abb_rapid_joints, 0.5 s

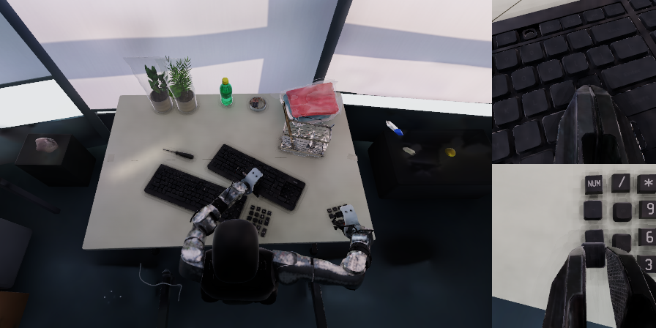R joints 40 -91 -8 17 69 12 42, 184 -401 52, 53 14 -84, 25 -97 -1, 14. L joints -59 5 -46 43 -37 31 -6, 390 -93 22, 55 -60 -58, -74 -67 -2, 0. Camera -108 -10 1129, 46 -2 -89, -2 -100 1
T_ROB_R: MoveAbsJ [40.0,-90.7,-7.9,17.2,68.8,11.8,41.9], vmax, fine, tool0;
T_ROB_R: g_MoveTo 14.3;
T_ROB_L: MoveAbsJ [-59.1,4.7,-46.4,42.9,-36.7,30.6,-5.9], vmax, fine, tool0;
T_ROB_L: g_MoveTo 0.0;

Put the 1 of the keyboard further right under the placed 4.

T_ROB_R: MoveAbsJ [24.8,-83.1,6.4,24.4,61.1,9.7,42.7], vmax, fine, tool0;
T_ROB_R: g_MoveTo 0.0;
T_ROB_L: MoveAbsJ [-62.4,3.1,-45.6,46.0,-38.4,38.7,-5.4], vmax, fine, tool0;
